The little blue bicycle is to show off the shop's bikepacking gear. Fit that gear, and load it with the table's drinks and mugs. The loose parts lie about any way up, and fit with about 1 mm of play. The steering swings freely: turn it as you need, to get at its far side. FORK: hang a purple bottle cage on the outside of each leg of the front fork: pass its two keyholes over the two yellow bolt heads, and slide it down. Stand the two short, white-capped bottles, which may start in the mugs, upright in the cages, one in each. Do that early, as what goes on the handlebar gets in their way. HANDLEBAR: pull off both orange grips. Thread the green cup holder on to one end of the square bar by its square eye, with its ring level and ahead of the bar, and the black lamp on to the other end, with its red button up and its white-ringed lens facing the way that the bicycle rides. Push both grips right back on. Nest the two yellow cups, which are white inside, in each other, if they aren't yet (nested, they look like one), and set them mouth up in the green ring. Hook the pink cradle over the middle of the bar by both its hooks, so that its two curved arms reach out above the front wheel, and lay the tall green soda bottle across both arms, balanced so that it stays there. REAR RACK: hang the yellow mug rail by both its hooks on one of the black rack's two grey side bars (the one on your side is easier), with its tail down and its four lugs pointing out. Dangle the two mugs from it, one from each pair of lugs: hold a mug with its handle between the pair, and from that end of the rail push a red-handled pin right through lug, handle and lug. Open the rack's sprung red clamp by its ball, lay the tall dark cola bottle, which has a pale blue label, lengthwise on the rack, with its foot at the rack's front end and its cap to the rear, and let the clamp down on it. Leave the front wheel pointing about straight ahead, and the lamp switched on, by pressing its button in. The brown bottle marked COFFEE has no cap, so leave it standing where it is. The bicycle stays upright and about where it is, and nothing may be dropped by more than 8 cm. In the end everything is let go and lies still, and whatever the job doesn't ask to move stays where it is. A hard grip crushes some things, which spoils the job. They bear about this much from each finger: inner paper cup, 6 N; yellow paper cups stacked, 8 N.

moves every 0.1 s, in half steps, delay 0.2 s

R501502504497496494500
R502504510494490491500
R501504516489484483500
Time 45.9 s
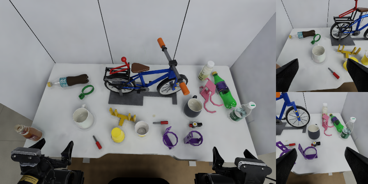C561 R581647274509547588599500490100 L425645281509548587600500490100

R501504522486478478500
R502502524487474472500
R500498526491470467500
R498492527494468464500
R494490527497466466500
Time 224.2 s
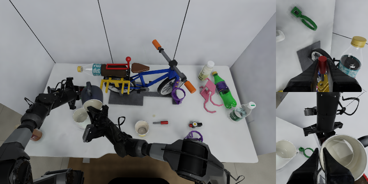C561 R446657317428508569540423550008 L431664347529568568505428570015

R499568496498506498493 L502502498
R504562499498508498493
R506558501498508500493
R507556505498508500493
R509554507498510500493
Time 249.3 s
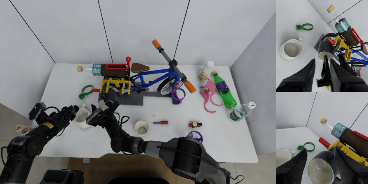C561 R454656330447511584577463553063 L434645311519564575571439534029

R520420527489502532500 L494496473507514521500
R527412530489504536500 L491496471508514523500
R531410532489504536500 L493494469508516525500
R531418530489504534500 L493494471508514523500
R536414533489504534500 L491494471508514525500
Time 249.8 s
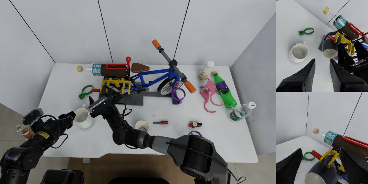C561 R458643335447507585584486553077 L432644304516561577584451521029

R540412534489504536500 L491494471510516525500
R541416532489504534500 L494494473510516525500
R546416533491504536500 L494494473510516525500
R550416535491504536500 L496494472510516525500
R552416534491502536500 L496494472510516525500
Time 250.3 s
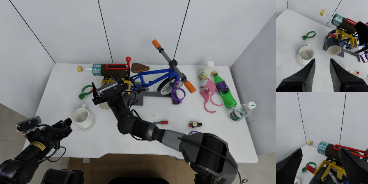C561 R466630342450503586586508550077 L430642298514558580593465509029

R556416534491502534500 L496494472512516524500
R558416531491502534500 L498494472512516522500
R560418531491504534500 L500494472511516520500
R564420532491504534500 L498494474509514519500
R568424532491504534500 L496496476509512519500
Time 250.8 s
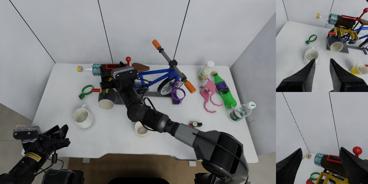C561 R476617349452499588583531546077 L428641292513553584598482496029

R570424532491504536500 L497496478509512519500
R571428529491502536500 L495498481509512519500
R573430529491502536500 L495500483506510515500
R573432529493502533500 L496500485506508513500
R575436529493502533500 L496500490504506510500
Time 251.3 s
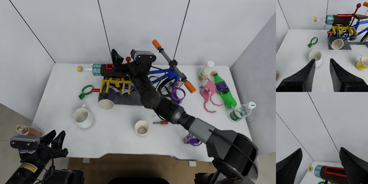C561 R490606357456496590576553539077 L427640287512548587599496488029

R575440527493502533500 L499500496
R570446521493502531500
R551454514496500523500
R542460510497500519500
R538464508497500517500
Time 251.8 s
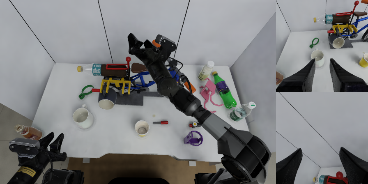C561 R504599364460494592564569532077 L426640286512548587599501486029

R538466508497500517500
R533466505498500514500
R529468502500500512500
R524470500502500512500
R524470500502500510500
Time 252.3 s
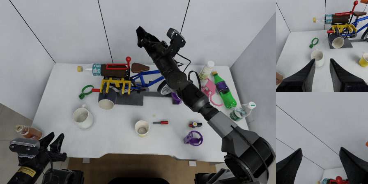C561 R510597367461495592558576528077 L427640286513548587599501485029

R524470500502500510500
R522470501503498508500
R518470499503498508500
R514472496503498506500
R509472493
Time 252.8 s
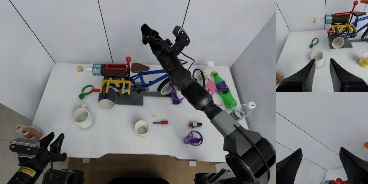C561 R513597368462495592553581526077 L427640286513548587599501485029

R507472493
R507472493
R507474493
R507480495
R504488497
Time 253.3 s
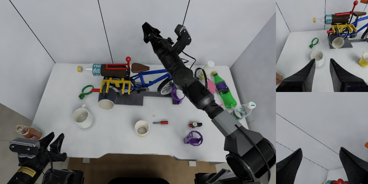C561 R514595368461494592552581527077 L427640286513548587599501485029

R502494498
hold
hold
hold
hold
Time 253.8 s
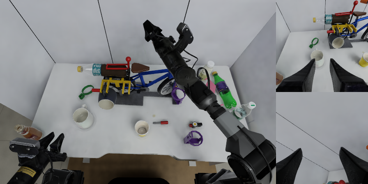C561 R514593367461493592552580528077 L427640286513548587599501485029

R527500514494502511500
R555498526487502522500
R559496527486502527500
R564500531485502531500
R566506532481500533500
R553508528484500529500
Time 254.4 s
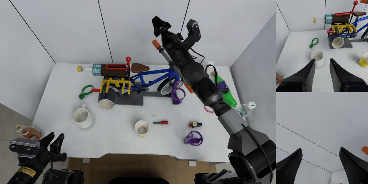C561 R523593372464495593543588522077 L427640286513548587599501485029

R556516532480500529500
R558526535479500532500
R548530533480500525500
R546542537476500526500
R551552541474500528500
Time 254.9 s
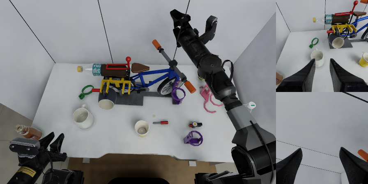C561 R537594378466498594524597511077 L427640286513548587599501485029

R544546536477500522500
R548552535477502522500
R550556537474502528500
R543552532477502524500
R546558533475502524500
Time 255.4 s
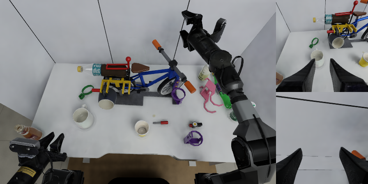C561 R548601383466506594507600496077 L427640286513548587599501485029

R550562533474502526500
R543556528475502524500
R545562527474504526500
R549568527472504527500
R544560523477504522500
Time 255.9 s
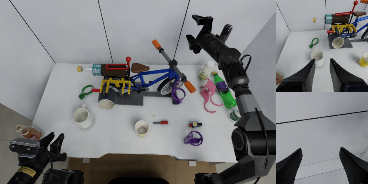C561 R557609388467514593491598482077 L427640286513548587599501485029

R548566523475504524500
R550570522474504526500
R544564519475504524500
R545568517474506526500
R549572515474506526500
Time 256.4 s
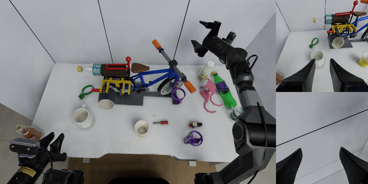C561 R567620392467523591475591468077 L427640286513548587599501485029

R542566512477504524500
R546570511475506524500
R548574509472506529500
R542564508476506526500
R543570505474506526500
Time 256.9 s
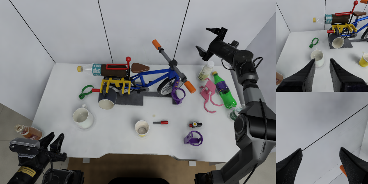C561 R578632394466532588457578455077 L427640286513548587599501485029

R547576503474506526500
R541568502475506524500
R544572497475506524500
R546576495474508528500
R540568496475506524500
